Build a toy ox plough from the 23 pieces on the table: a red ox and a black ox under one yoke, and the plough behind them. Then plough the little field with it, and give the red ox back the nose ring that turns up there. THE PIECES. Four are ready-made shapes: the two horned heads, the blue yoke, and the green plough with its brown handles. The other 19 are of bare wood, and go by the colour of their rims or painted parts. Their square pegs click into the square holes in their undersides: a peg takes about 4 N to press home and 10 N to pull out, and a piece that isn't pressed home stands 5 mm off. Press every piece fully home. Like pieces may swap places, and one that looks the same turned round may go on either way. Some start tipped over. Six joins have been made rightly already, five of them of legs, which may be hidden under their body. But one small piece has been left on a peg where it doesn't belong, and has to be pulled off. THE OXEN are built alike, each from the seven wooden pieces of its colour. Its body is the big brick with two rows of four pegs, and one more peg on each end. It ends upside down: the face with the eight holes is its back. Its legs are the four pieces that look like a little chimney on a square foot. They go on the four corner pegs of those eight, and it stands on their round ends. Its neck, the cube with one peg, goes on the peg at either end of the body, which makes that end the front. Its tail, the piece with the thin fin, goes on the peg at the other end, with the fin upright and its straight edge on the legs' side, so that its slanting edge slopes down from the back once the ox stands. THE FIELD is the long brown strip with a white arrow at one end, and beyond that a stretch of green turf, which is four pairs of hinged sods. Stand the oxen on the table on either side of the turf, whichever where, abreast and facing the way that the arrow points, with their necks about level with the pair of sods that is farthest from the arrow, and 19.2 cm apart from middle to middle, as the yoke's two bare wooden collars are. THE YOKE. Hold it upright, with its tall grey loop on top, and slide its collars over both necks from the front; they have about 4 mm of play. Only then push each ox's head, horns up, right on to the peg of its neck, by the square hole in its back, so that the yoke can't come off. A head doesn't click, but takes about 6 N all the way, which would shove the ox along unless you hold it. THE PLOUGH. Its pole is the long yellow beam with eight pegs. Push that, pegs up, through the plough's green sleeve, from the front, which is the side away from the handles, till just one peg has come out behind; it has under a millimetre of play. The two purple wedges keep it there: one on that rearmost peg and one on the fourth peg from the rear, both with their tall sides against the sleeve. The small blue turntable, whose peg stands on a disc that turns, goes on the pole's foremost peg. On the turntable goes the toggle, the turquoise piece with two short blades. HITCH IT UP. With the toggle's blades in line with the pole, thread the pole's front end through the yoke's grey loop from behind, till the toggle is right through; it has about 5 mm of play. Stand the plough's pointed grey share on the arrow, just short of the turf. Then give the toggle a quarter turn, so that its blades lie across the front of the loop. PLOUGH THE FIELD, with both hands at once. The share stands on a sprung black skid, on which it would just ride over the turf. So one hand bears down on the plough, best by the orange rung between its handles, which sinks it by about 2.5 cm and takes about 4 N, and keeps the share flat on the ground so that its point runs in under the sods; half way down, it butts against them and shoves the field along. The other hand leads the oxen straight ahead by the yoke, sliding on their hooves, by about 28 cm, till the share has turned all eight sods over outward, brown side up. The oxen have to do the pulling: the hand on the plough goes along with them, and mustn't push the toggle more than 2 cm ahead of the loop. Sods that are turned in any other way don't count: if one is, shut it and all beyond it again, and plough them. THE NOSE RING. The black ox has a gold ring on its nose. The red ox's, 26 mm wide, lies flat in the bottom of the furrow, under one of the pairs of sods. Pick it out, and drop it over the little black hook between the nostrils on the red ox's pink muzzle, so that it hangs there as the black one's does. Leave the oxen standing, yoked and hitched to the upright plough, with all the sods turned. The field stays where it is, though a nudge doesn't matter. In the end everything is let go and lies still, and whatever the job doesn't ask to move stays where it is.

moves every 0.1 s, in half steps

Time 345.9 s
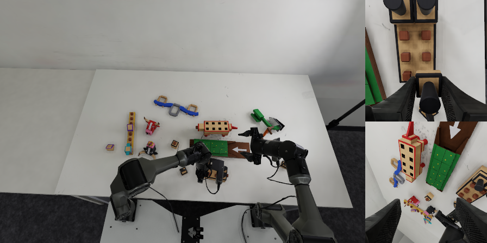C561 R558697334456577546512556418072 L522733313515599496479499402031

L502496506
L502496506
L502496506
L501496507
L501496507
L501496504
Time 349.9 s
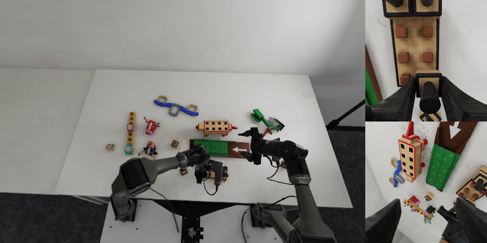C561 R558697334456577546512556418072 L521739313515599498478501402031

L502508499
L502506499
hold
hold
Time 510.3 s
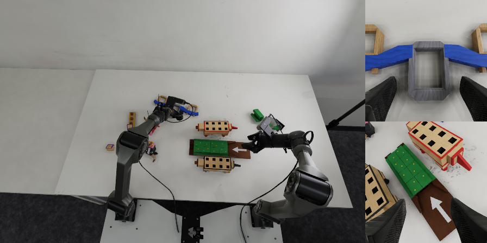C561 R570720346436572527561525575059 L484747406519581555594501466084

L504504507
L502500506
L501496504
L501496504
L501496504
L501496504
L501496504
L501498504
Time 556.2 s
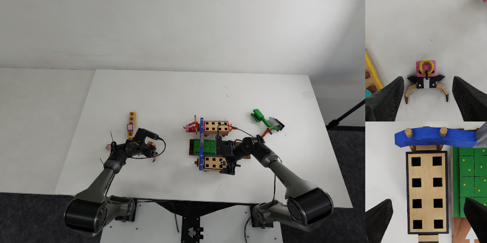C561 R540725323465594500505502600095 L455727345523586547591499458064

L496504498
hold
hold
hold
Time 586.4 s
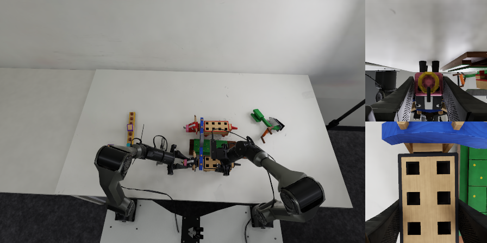C561 R536736324466594500502500600063 L501740327584554491511501599035

R500500497496506501490 L501494504499494498490
R500500497496506501490 L501494504499494498490
R499500498496506501490 L501494504497494497490
R500500497496506501490 L503494503497494497490
R500500497496506501490 L503494503497494497490
R500500497496506501490 L501494504
R500500497496506501490 L501494504
R500500497496506501490 L503494503
R500500497496506501490 L501492504
R500500497496506501490 L501494504
R500500497496506501490 L520500496498500494490
R500500497496506501490 L541508490498504491490
R500500497496506501490 L553512482498522491490
R497500497498506501490 L562516474499538493490
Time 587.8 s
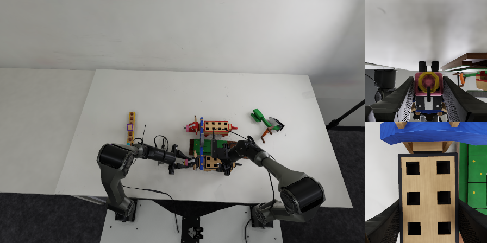C561 R538736324467594500503502600064 L503741328585552489512501599035

R492500496 L567518468499550493490
R485500497 L572520456498556491490
R479502497 L500500500500500500490
R479502497501496504490 L500500500500500500490
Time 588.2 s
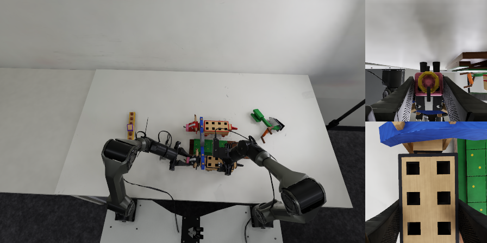C561 R539736324467595500507502600063 L504741330584551481522501598035

R479502497501494504490 L496500493
R482502497
R482502497
R482502497 L498496494500496503490
R483504496 L494494489499490506490
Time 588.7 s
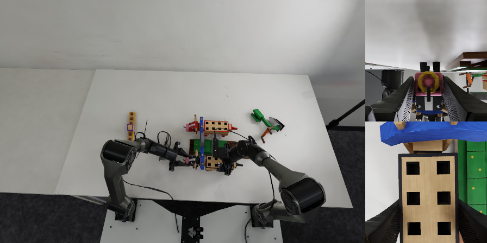C561 R538736324467594500506502600063 L503741329583552482520501598035

R482504494501498504490 L491492486499484508490
R486504493 L493492485499482508490
R491504492498502504490 L494492487499482508490
R494504492498506504490 L497494490499486506490
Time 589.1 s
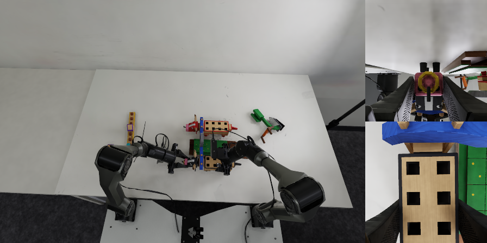C561 R537736324465594500502500600063 L501740328581557489513500599035

R495504491497508503490 L499496493497490503490
R496504493497508503490 L502496496497494500490
R499504493497508503490 L502496496
R499504493496508501490 L503496497
R499504493496508501490 L503498497
R499504493497508503490 L503498497
R499504493496508501490 L503498497
R499504493496508501490 L503496497
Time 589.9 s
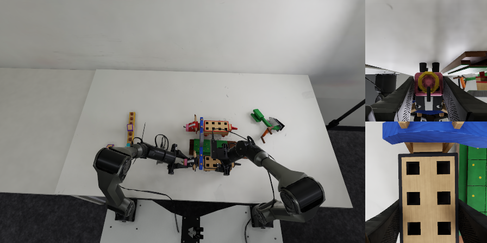C561 R536736324465594501502500600063 L501739327581558491511500599035

R499504493496508501490 L503496497
R499504493496508501490 L503498497
R499504493496508501490 L503498497
R499504493497508503490 L503496497
R499504493496508501490 L503496497
R499504493496508501530 L503496497499496498530
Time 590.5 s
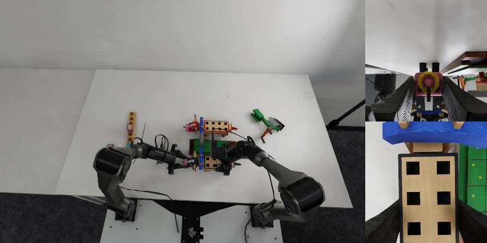C561 R536736324465594501502500600066 L501739327581558491511500599038

R499504493497508503530 L503498497499498498530
R499504493496508501524 L502498499499498498524
R508504494496508498505 L497502500498498501505
R511504494496506498500 L496502501
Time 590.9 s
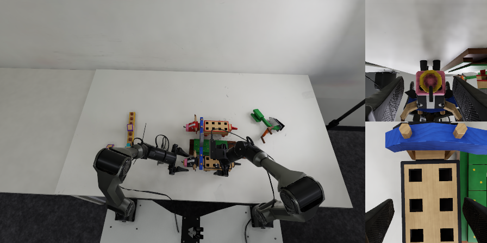C561 R535736324463593500502500600092 L502739327582557491511501599064

R512504495496508498500 L494504502
R512504495496508498500 L494504502
R512504495496508498500 L494504502
R512504495496508498500 L494504502
R515504496496508498500 L494504502
R515504496497508497500 L494504502
R512504495497506497500 L494502502
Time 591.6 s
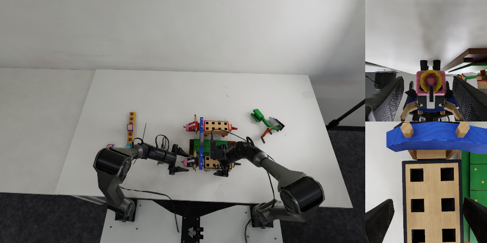C561 R535736323463593500502501600092 L502739327582557491511501599064

R510502497497506497500 L494502502
R512502498 L496504501
R512502498 L496504501
R512502498 L496504501
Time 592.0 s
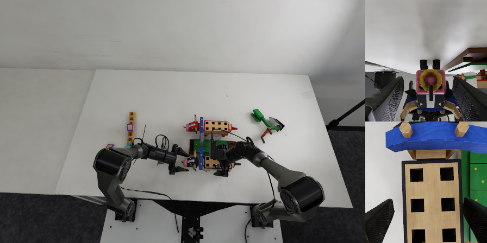C561 R535736323463593500503501600092 L502738327582557491510501599064

R512502498 L496504501
R512502498 L496504501
R512502498 L496504501
R509502498 L496504501
R506500498 L496504501
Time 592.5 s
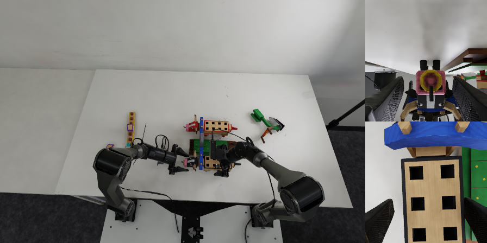C561 R535736323464593500504502600092 L502738327582557491510501599064

R504500499 L497504500
hold
hold
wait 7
R506478501
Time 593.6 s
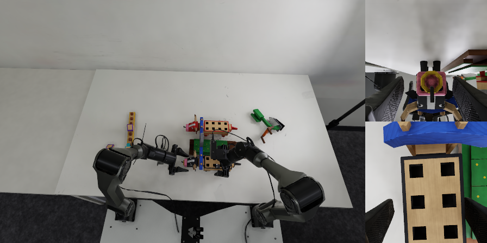C561 R536736323464593500505502600092 L502739326582557491510501599064

R510458500500498497500
R501454502498498486500
R488458502498496476500
R477468501499496467500
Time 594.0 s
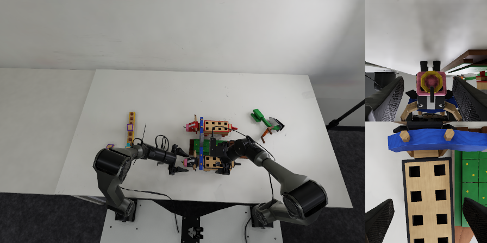C561 R536730324472596501505500600092 L502739326582557491510501599064

R472474500498496463500
R472482500495496460500
R472486500494496458500
R483492498496498470500
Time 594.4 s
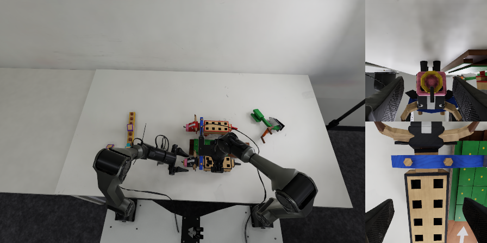C561 R531726324490599500503500600092 L502739326582557491510501599064

R492498496496498483500
R497502497496498493500
R497504497
R497504500
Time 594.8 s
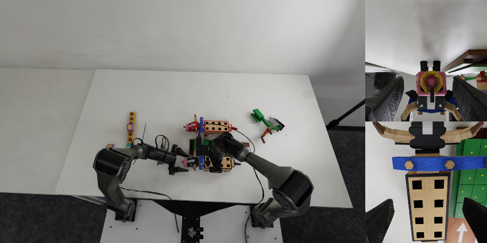C561 R531726324496600499503501600092 L502739326582557491510501599064

R496504498
R496504498
R496504498
R497504500
R497504500
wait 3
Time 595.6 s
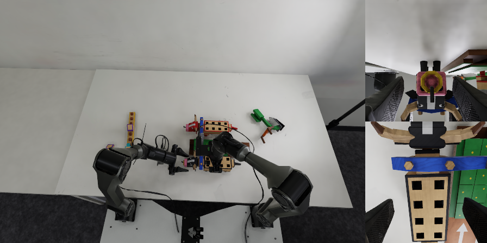C561 R531726324497600499503501600092 L502739326582557491510501599064

hold
hold
hold
hold
hold
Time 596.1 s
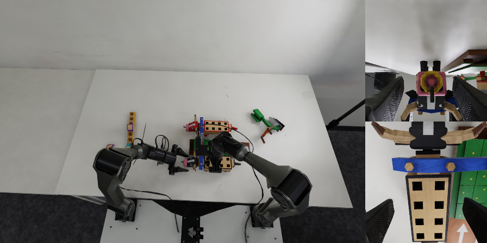C561 R530726324497600498502502600092 L502739326582557491510501599064

R501470502505502503460 L484488503
R503442503512504508460 L467478504
R513436513516516507460 L456468503
R522442521518528506463 L453462497
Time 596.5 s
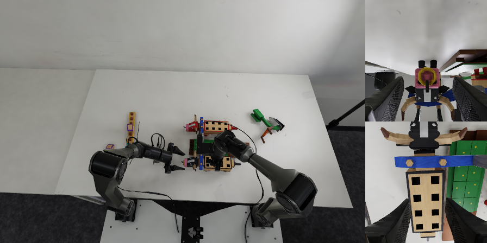C561 R531719325495600504506497600038 L496736328581558492509500600064

R533468527516540500476 L472470495
R540484532515546496491 L488480492
R545496535512550493500 L498488494
R548500536512550493500 L501490494
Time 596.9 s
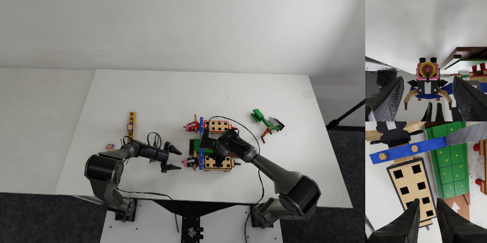C561 R537717330500599511528489595022 L493734328581558492509501600064

R548504536512552493500 L503492495
R548508533512552493500 L503490495
R550512532512552493500 L503490495
R551516530509550492500 L503492495
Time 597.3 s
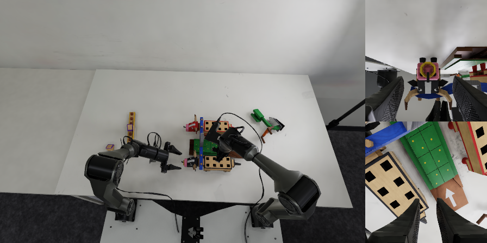C561 R544718335509598517552481583022 L493734328581558492509501600064

R550516529511550491500 L503492495
R550516529512550493500 L503492495
R550516529515550493500 L502492496
R551514530515550493500 L502492496
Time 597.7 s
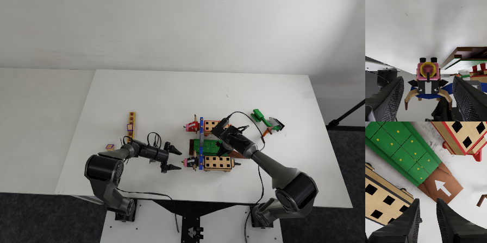C561 R551719340519596519571473565022 L493734328581558492509501600064

R551514530516550494500 L505490496
R550512529519548495500 L505490496
R550512529520548496500 L503492495
R548512530522548495500 L502492496
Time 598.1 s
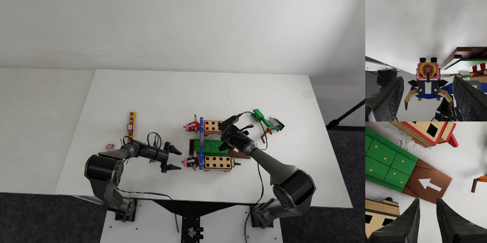C561 R559721344528593522584465541022 L493734328581558492509501600064

R548510530522546495500 L502492496
R550510529523546496500 L503492495
R551508527523546496500 L503492495
R550510526526546497500 L503492495
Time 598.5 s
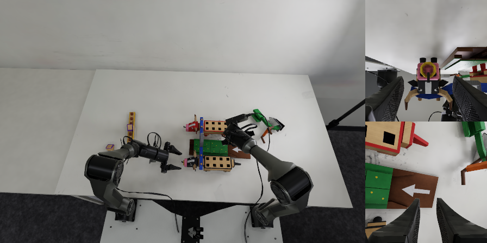C561 R566721349538589525590458514022 L493734328581558492509501600064

R550508526526544497500 L505490496
R550508526529544497500 L505490496
R550506526529542497500 L503492497
R549506524529542497500 L502494499
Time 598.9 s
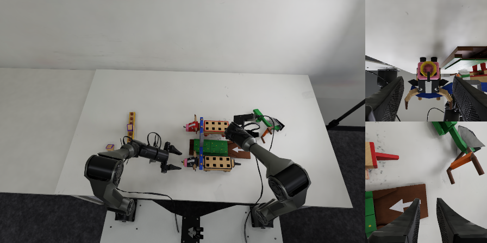C561 R574722353546584528589456485022 L493734328581558492509501600064

R549506524530540499500 L502494499
R550506523530540499500 L503494497
R550506523533540499500 L503494497
R549506522533540499500 L503494497
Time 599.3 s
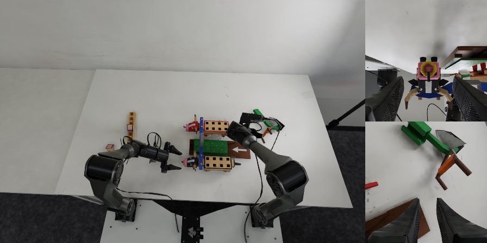C561 R581722357554578531582460459022 L493734328581558492509501600064

R549506522534538500500 L503494497
R549506522534536500500 L503494497
R548506520536536499500 L502494499
R548508520536536499500 L500496500
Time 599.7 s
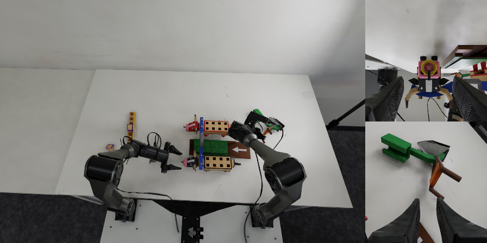C561 R588722360561572533570469436022 L493734328582557491510501600064

R549514519536534499500
R548520517531532500500
R536518512523522499500
R528522508513514500500
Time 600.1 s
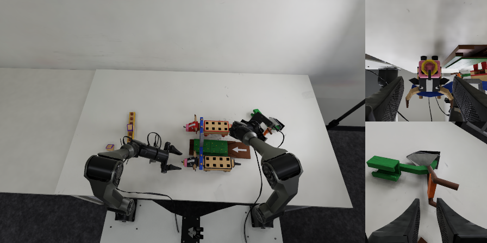C561 R594724363568566533558481421022 L493734327582557491510501600064

R522524505507508499500
R521524503503506500500
R520522502
R518520500502504499500
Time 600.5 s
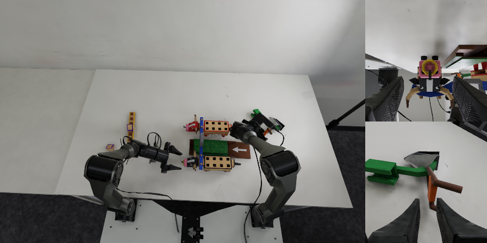C561 R597727364569565532555482419022 L493733327582557491510502599064

R518520500
R517520499502504499500
R516518500
R512514498
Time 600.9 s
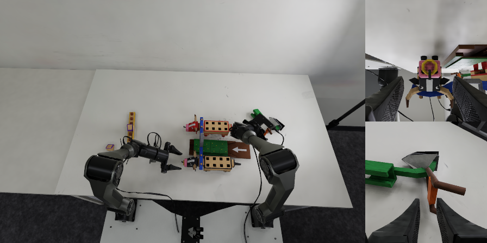C561 R598729365570564532554482418022 L493733327582557491510501600064

R510510497
R507508496
R507506496
R506506495
R506506495
R506506495
R506506495
R506506495
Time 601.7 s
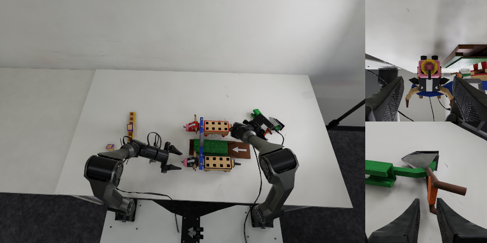C561 R599729365570564532554482418022 L493733327582557491510501600064

R507504496
R504502499
hold
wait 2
R513510500
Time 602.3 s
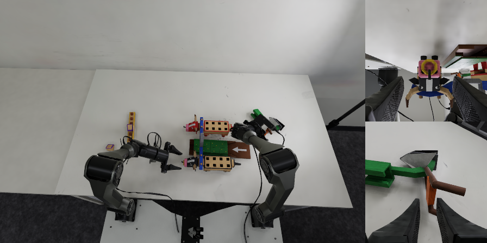C561 R599730365570564532554482417022 L493733327582557491510501600064

R524518501
R521516501
R519518505
R518518506
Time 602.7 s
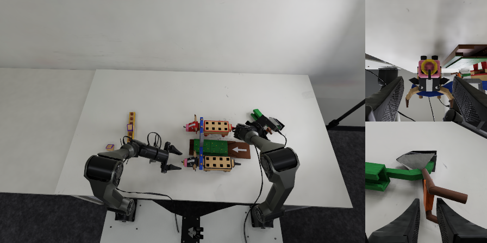C561 R603732365570564532553483417022 L493733327582557491510501600064

R518518506
R513514503
R510512502
R511512504
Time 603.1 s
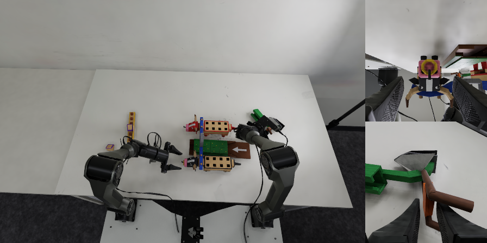C561 R605734366570564532554483417022 L493733327582557491510501600064

R512512505
R512512505
R512512505
R508508504
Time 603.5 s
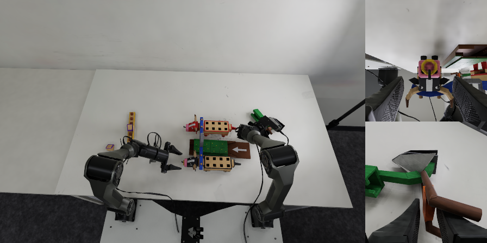C561 R607736366570564532554482417022 L493733327582557491510501600064

R504504502
hold
hold
R501502502502500499479
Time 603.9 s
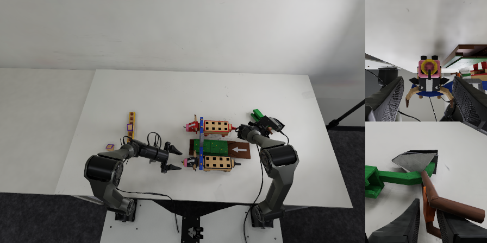C561 R607737367570564532554483417018 L493733327582557491510501600064

R503502500502500499479
R502502499500500500486
R502500499500500500486
R500500497498500501486
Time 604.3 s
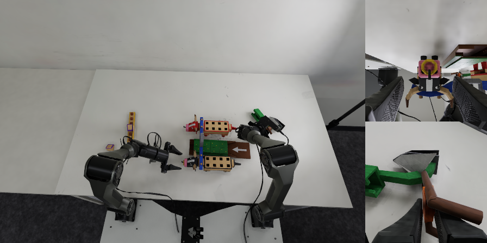C561 R607737367570564533553484417015 L493733327582557491510501600064

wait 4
R503472495498502501490
R505446493
R516432479502512506490
R526428468510522509490
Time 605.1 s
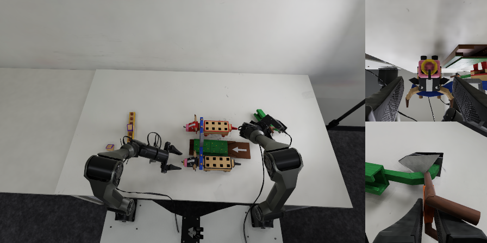C561 R608732365568567530553484417014 L493733327582557491510501600064

R538434452514534514490
R541442443516540516490
R539454434515542518490
R535460429514542520490
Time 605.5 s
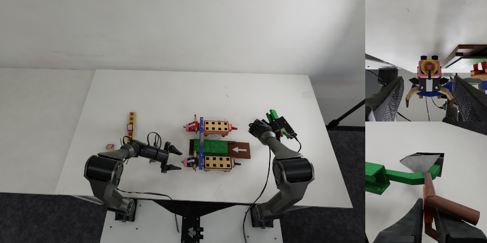C561 R615724356566572522536496407013 L493733327582557491510501600064

R531466428514542523490
R525470427514542523490
R519474429512540524490
R514476429512538524490
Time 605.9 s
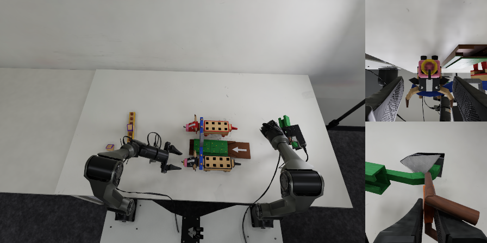C561 R619721345559580513513506401013 L493733327582557491510501600064

R506480432513538525490
R502482433513538525490
R497484437515536527490
R493486441515536527490
